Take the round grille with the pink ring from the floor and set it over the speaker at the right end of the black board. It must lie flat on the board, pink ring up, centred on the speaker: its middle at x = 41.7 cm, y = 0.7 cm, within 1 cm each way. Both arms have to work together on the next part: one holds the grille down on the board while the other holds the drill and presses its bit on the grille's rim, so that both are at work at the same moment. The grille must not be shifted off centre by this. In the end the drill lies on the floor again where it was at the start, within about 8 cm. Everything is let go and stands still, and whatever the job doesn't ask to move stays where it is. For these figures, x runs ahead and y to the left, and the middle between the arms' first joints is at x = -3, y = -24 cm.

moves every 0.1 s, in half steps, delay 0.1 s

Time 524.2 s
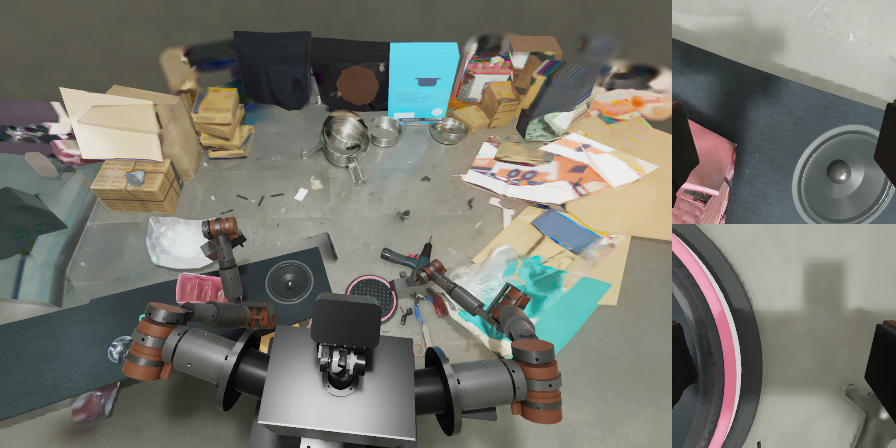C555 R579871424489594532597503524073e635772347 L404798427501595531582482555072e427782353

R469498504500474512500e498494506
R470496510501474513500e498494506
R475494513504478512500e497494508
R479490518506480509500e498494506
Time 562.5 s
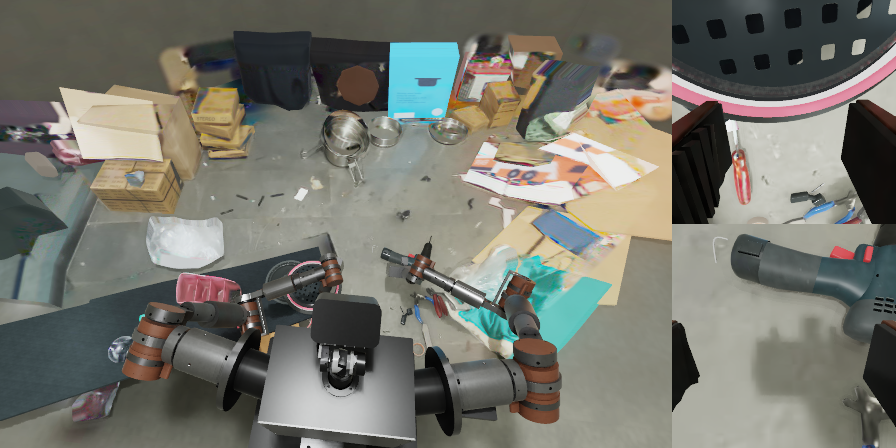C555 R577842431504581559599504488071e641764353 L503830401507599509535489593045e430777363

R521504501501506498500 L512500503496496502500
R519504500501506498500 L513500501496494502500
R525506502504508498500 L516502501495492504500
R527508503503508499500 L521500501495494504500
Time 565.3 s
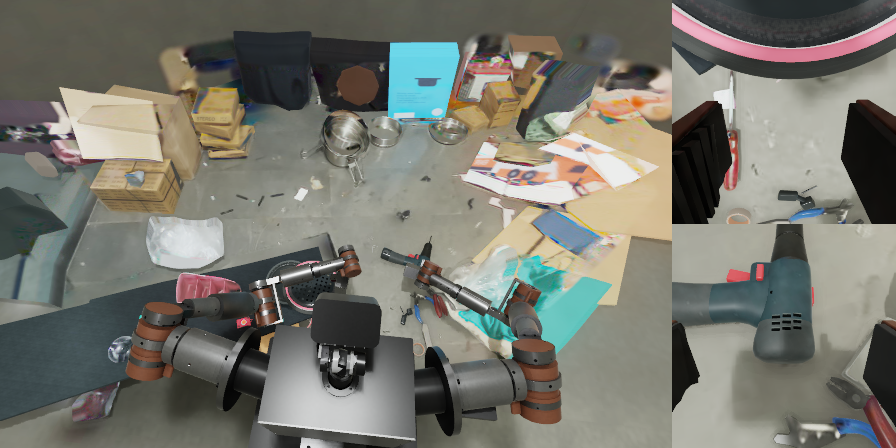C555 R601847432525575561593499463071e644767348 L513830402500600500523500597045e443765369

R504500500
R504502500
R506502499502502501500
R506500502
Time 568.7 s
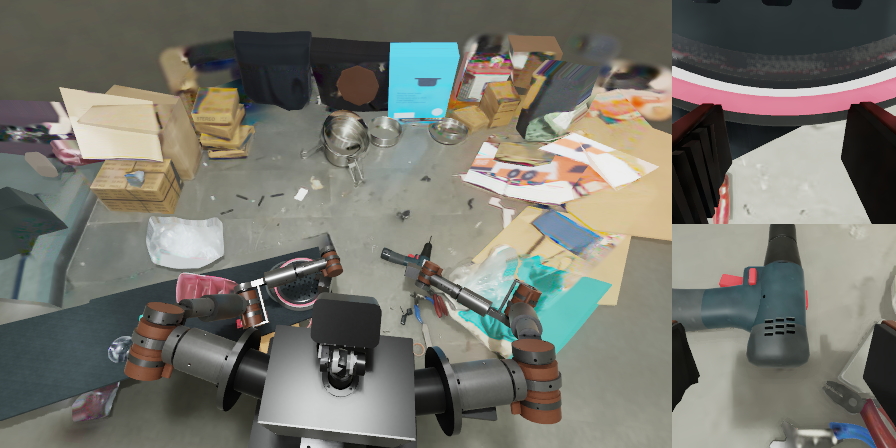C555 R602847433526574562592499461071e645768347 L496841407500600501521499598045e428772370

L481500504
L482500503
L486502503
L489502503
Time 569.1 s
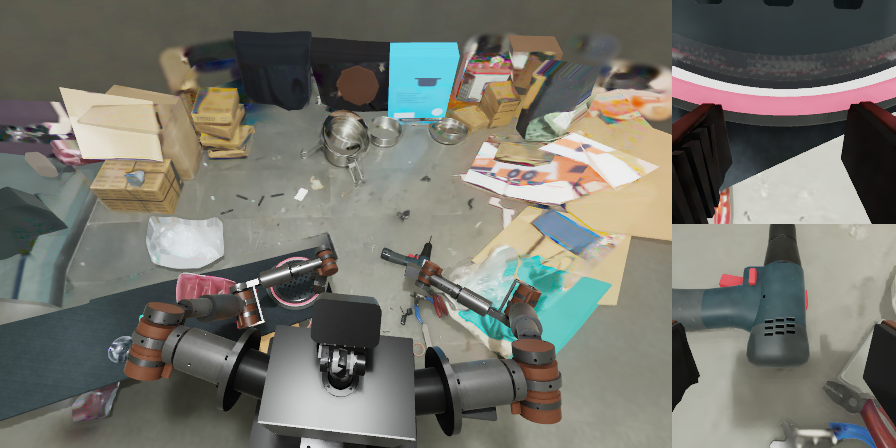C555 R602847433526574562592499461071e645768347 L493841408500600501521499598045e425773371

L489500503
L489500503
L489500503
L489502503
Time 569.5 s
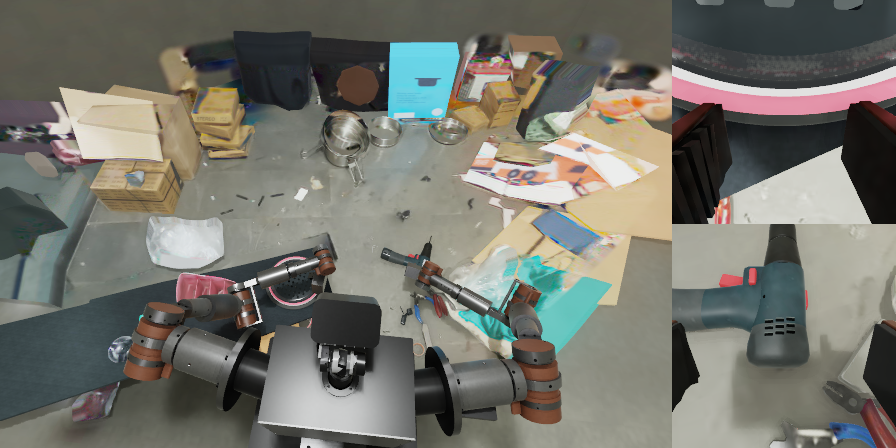C555 R602847433526574562592499461071e645768347 L490841409500600501521499598045e423773371

L490502501
L492500502
L492500502
L493500500
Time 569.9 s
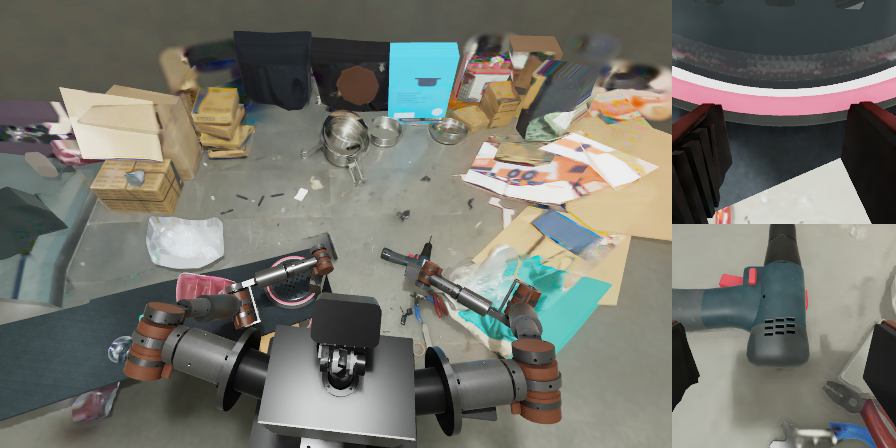C555 R602847433526574562592499461071e645768347 L489841409500600501521499598045e421774371

L494500501
L496500502
L494500501e501506491
L496500500e499508490
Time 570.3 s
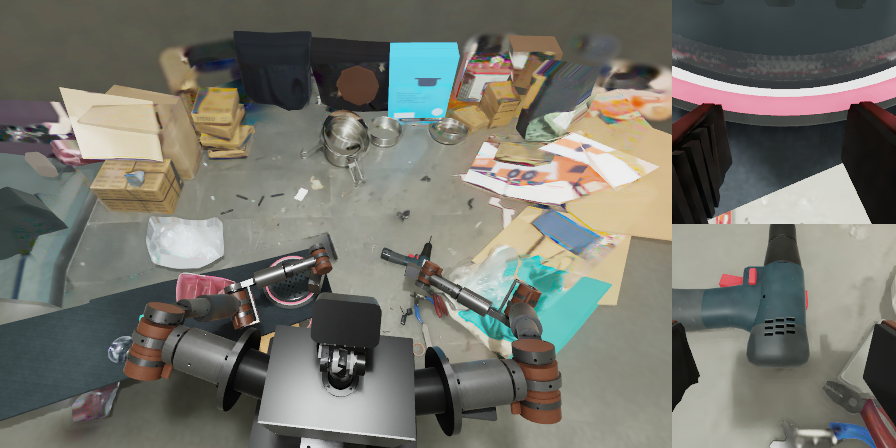C555 R602847433526574562592499461071e645768347 L487841410500600501521499598045e420774371

L497502498
L494500501
L494500501
L496500502
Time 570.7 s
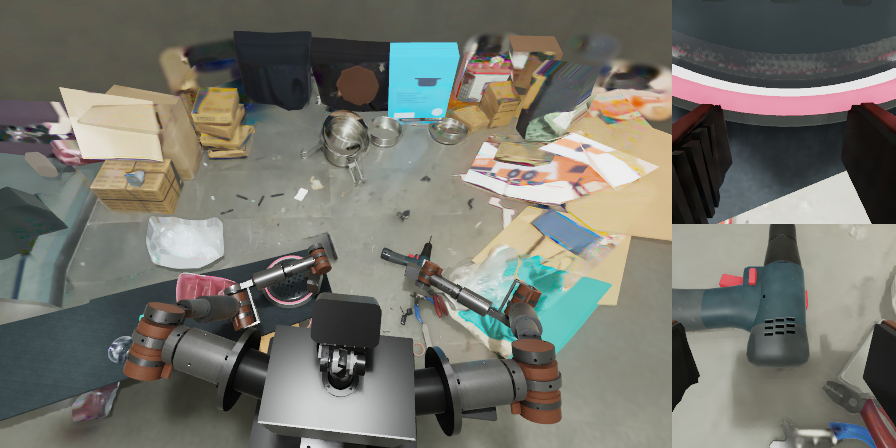C555 R602847433526574562592499461071e645768347 L486841410500600501521499598045e420775370

L494500501
L494500501
L494502501
L494500501
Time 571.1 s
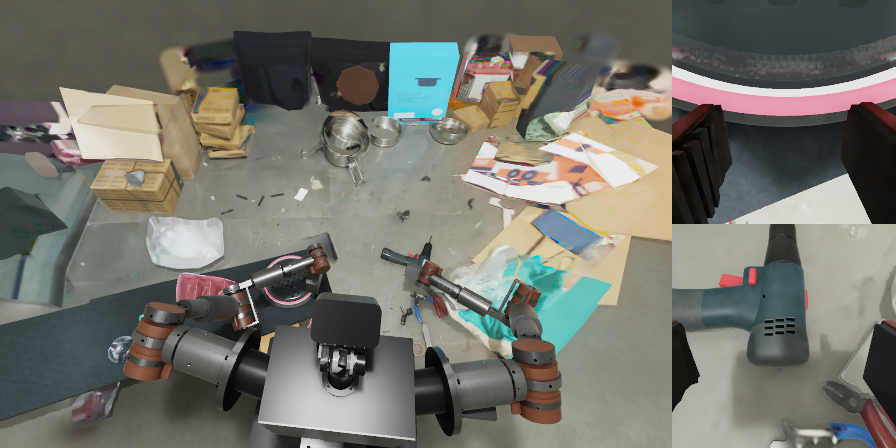C555 R602847433526574562592499461071e645768347 L485841410500600501521499598045e419775370

hold
hold
hold
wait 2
R501512503 L503498499500500500511
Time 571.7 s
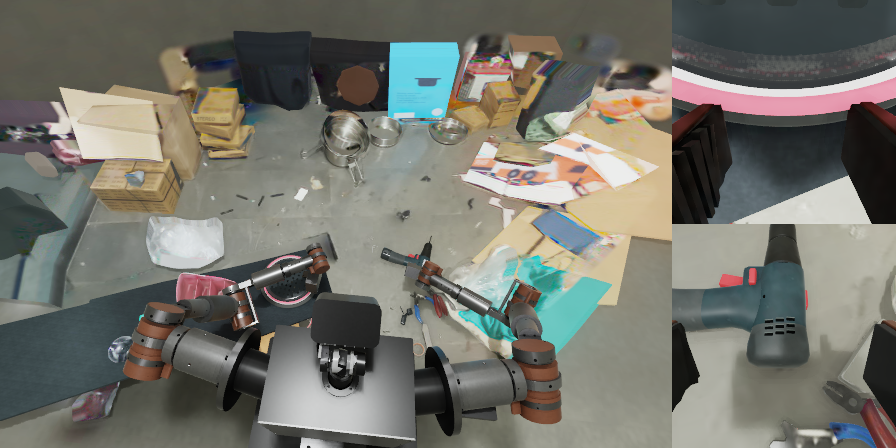C555 R602847433526574562592499461071e644768347 L485841410500600501521499598045e419775370

R501524506 L506494499500500500511
R501526506 L506492499
R500526507 L506490499
R500526507 L506490499
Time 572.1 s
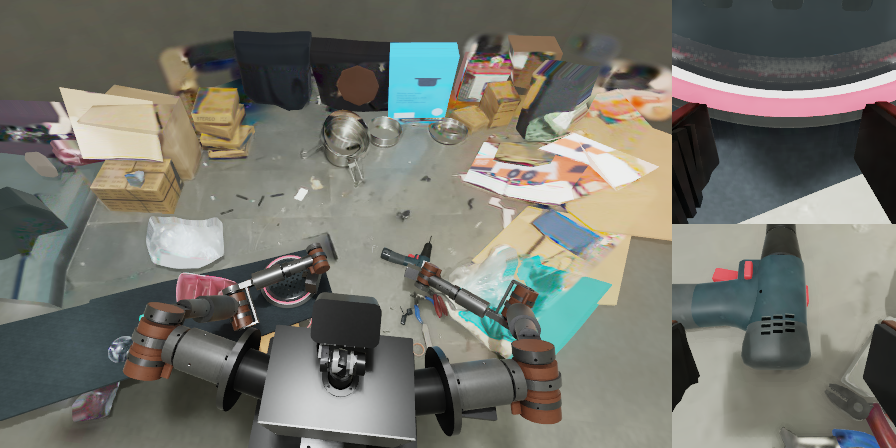C555 R603853434527574561592499461071e642769347 L484841410499600500521500598056e419775370

R501524506 L504492500
R501524506 L500488500
R500526507 L494482501499498497500
R500526507 L493482503
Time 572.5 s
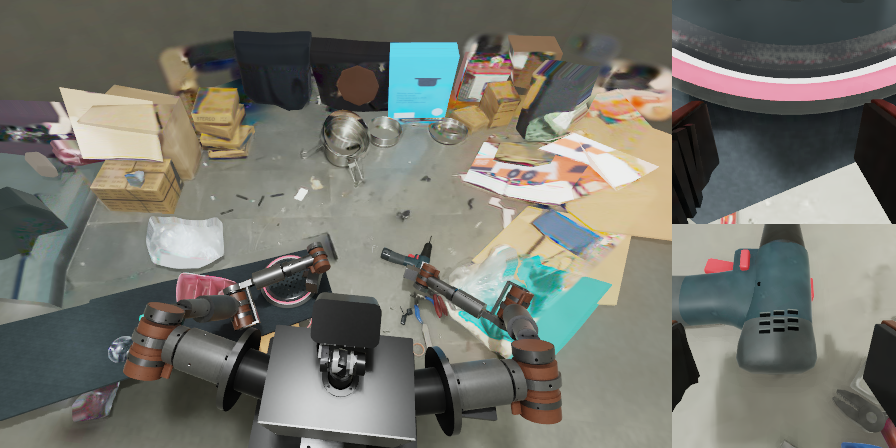C555 R603857436527574561592499461071e639771347 L485838409500600500521500598056e419775370

R501526506 L493482503499498497500
R502526508 L494482501
R501518506 L494488501501498498500
R500516504 L489488503500498496500e489512488
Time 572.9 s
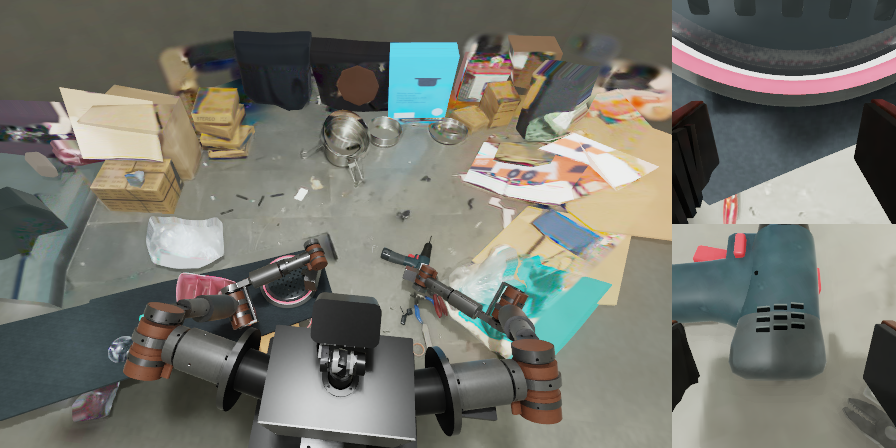C555 R604863437527574561592499461071e635772347 L484834410502600500520500598056e417775370

R500524507 L481486504500496493500e482514487
R502526508 L480488506498494492500
R503526507500502500500 L478488505498496492500
R501520506 L482488505500498493500
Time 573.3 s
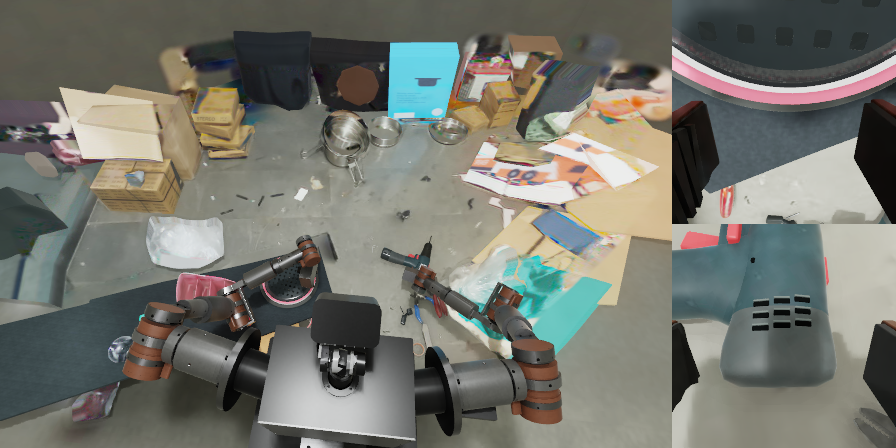C555 R604868439527574561592499461071e632773347 L481831411508600500517499599056e414777369

R500516504 L481492504499496494500
R501516506 L475494506500494493500e482514484
R501518506 L474494507500494493500e479516480
R501518506 L475494506498496492500
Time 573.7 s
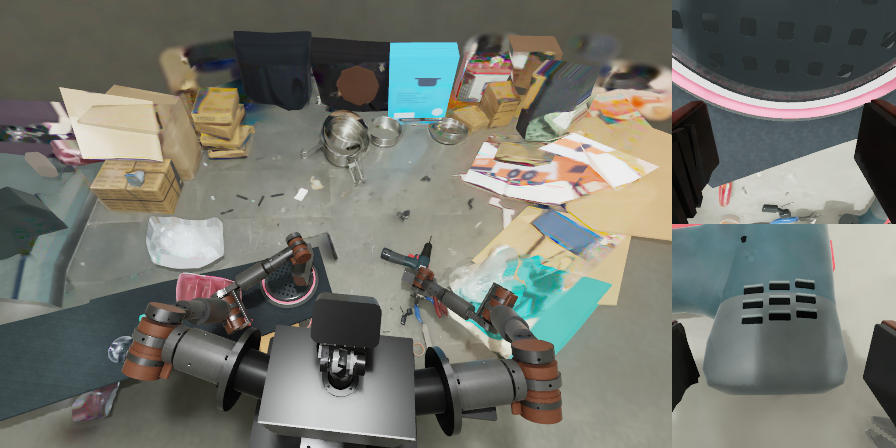C555 R605872440527574561592499460071e628774347 L476829412513599500514499599056e409779367

R501516506 L475494506499496490500
R500514504 L478496505500496493500
R500512504 L478500505499496494500
R500512504 L475502506498494492500
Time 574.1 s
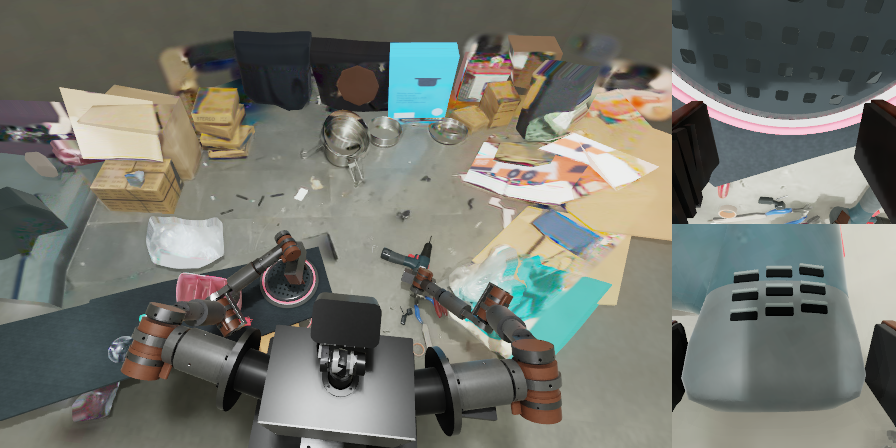C555 R605876441527574561592499460071e624774348 L471828413518598499511499599056e403781365

R501512506 L472502506498494492500
R501512506 L472502506500494493500
R502514504 L474502507500494493500
R501510503 L478502505500496493500
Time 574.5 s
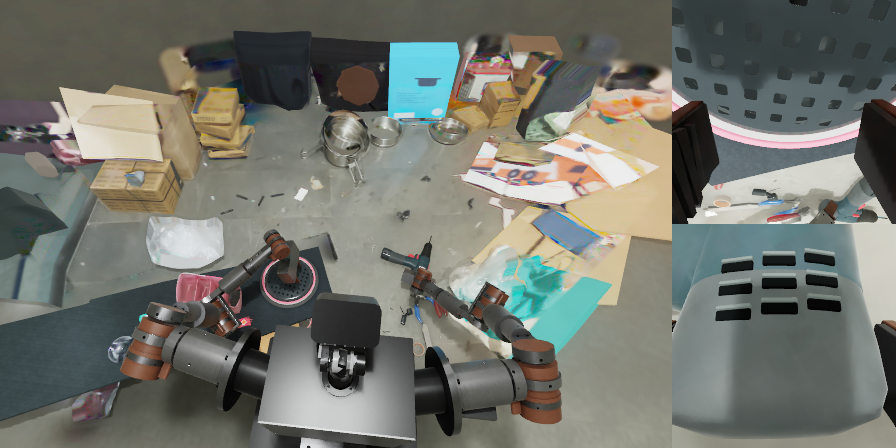C555 R606879442527574561592499460071e621774348 L465828415525597499506499600056e397783362

R499504502 L481504504500498493500
L482508503499498494500
L483508504498496496500
L485506505499496494500
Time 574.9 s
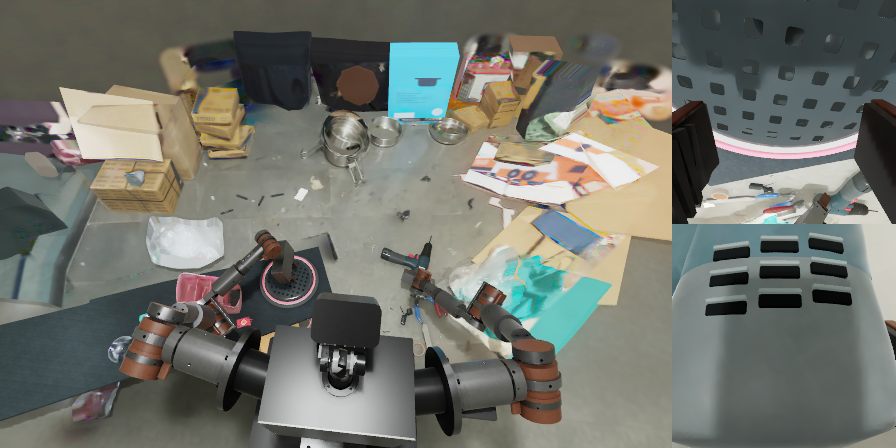C555 R606880442527574561592499460071e619774349 L461829416530595499504500600056e392784360

L486506503
L489506503499498497500
L494506501
L494508501
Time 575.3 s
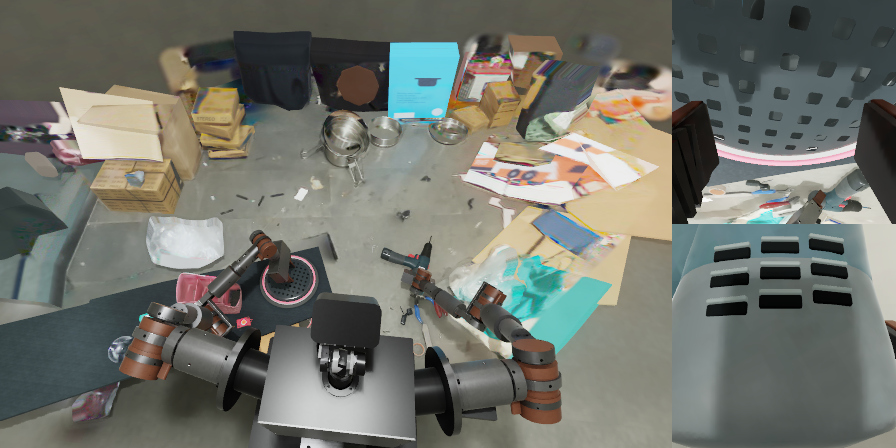C555 R606880442527574561592499460071e619774349 L459831416532595499502500600056e390784358

L494510501501498498500
L494508501
L496508500
L497506501498500499500
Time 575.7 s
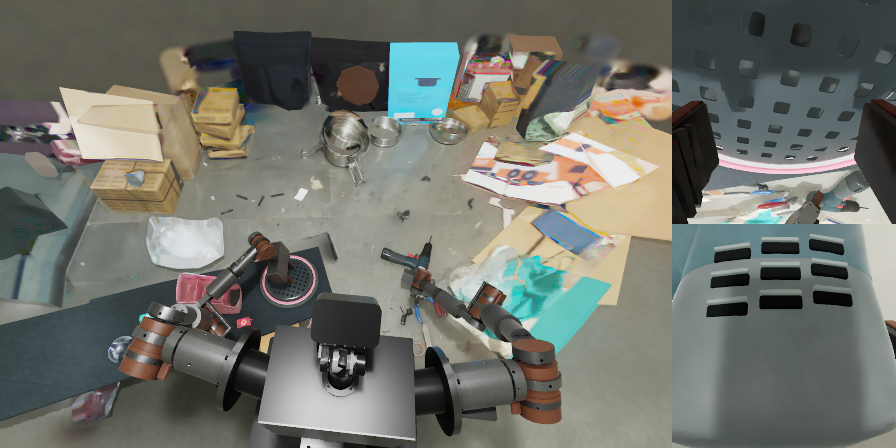C555 R606880442527574561592499460071e619774349 L458832416533594500501500600056e389785357

L497504501
L497504501
L500506500
L500506500
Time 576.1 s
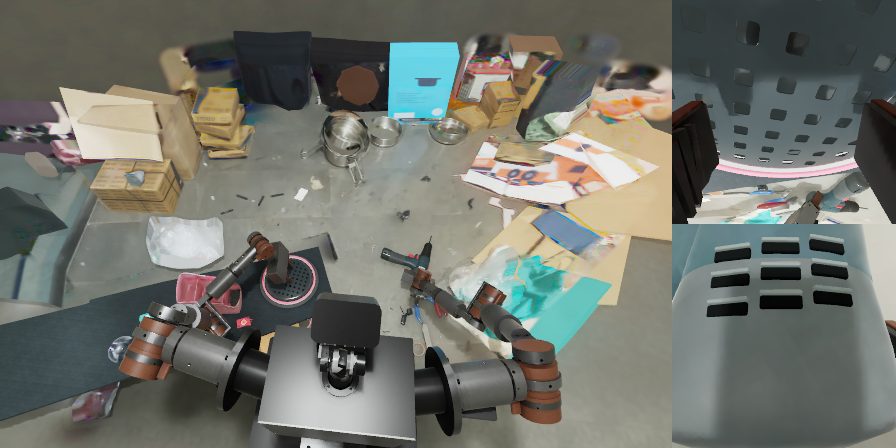C555 R606880442527574561592499460071e619774349 L457833417534594499501500600056e389785357

L500504500
L500504500
L500506500
L500504500
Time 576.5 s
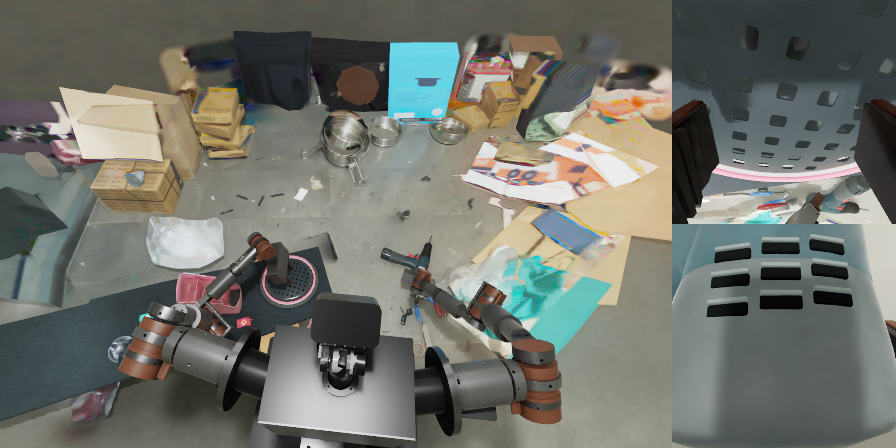C555 R606880442527574561592499460071e619774349 L457834417534594499501500600056e389785357

L500504500
L500504500
L500504500
L500504500
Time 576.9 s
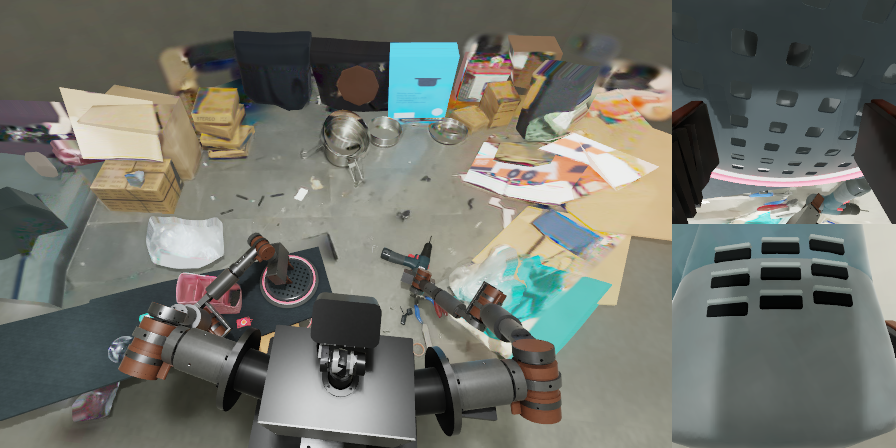C555 R606880442527574561592499460071e619774349 L457835417534594499501500600056e389785357

L500504500
L500504500
hold
hold
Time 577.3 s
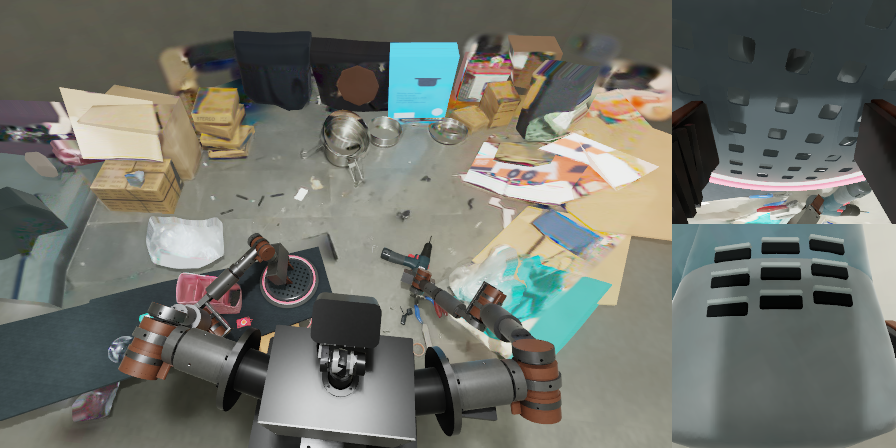C555 R606880442527574561592499460071e619774349 L457836417534594499501500600056e389785356

hold
hold
R500500500500500500460
R502500501498500499460
R500500500499500502460
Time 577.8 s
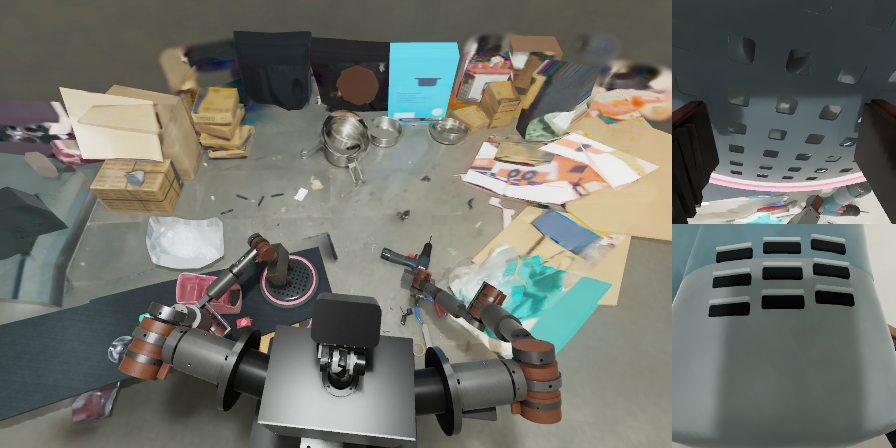C555 R606880442527574561592499460062e619774349 L457836417534594499501500600056e389785356

R500498500500500500460
R500500500500500500460
hold
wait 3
R500488500497500501490
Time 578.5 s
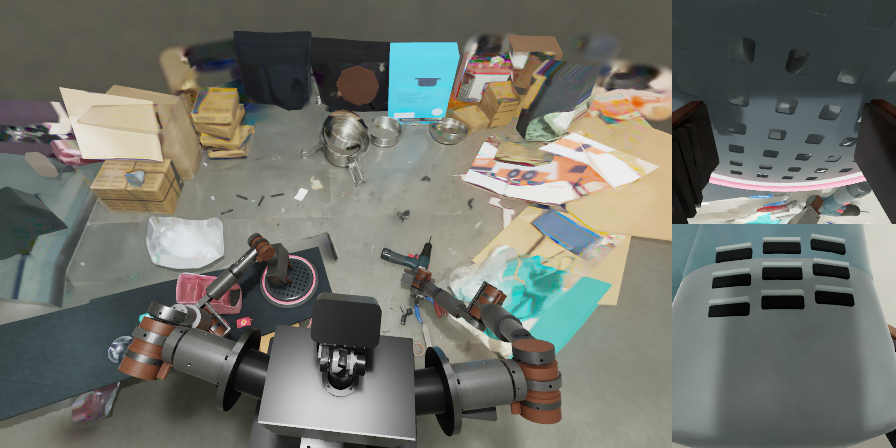C555 R605880442527574561592499460062e620774349 L457836417534594499501500600056e389785356

R500476500
R502472501497500501490
R502472501
R502472501497498501490
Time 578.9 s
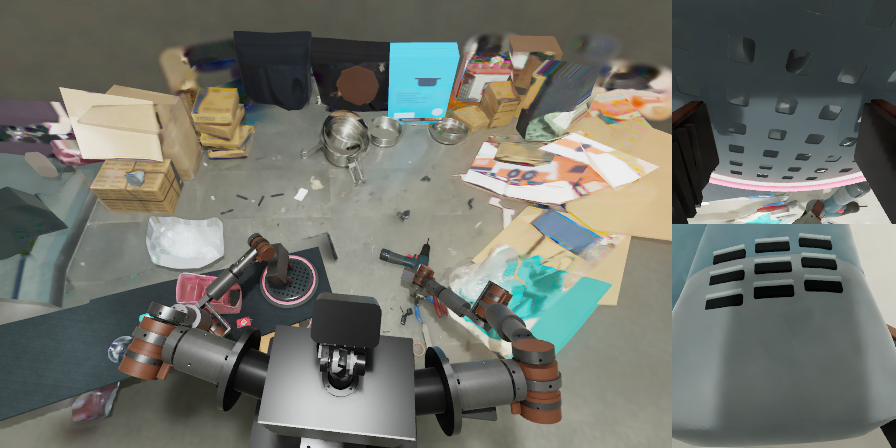C555 R605874442527576559592499460062e625773349 L457836417534594499501500600056e389785356

R500472500496500502490
R502478501
R501478503496500502490
R500474500495500504490
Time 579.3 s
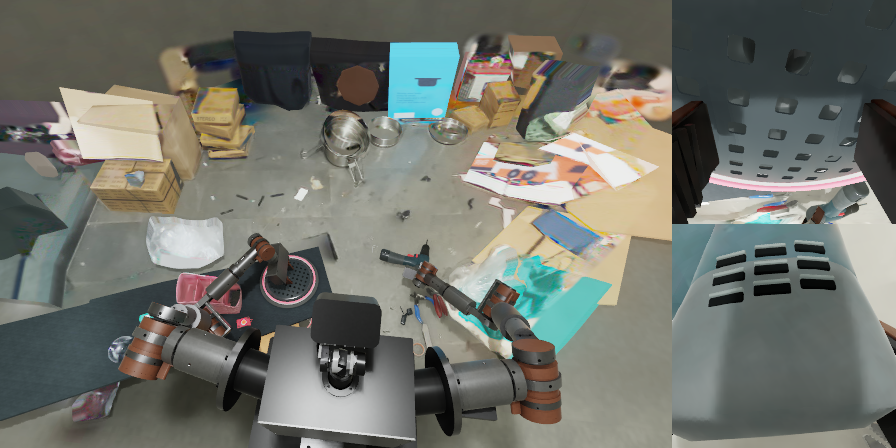C555 R605870441526578557592498461061e629772349 L457836417534594499501500600056e389785356

R499472502496502502490
R500472500496500502490
R500472500495500504490
R502472501
